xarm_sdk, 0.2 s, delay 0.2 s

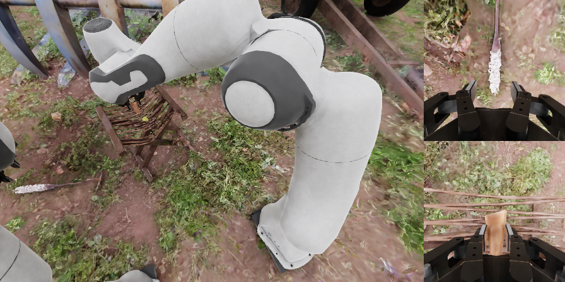R 609 89 287, 20 6 -98, 25 -97 -1, 25. L 552 603 180, 6 20 -98, -96 28 0, 50. Camera -1 -1 802, 51 -22 -83, -40 -92 0
right.set_servo_cartesian([608.7, 89.4, 286.8, -179.3, -12.3, 14.1])
right.set_gripper_position(252)
left.set_servo_cartesian([551.6, 603.3, 179.7, 179.8, 12.0, -106.5])
left.set_gripper_position(497)

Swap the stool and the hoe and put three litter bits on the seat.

right.set_servo_cartesian([610.1, 86.6, 286.8, -180.3, -12.1, 14.3])
right.set_gripper_position(1)
left.set_servo_cartesian([551.5, 603.2, 179.9, 179.7, 11.9, -106.5])
left.set_gripper_position(499)
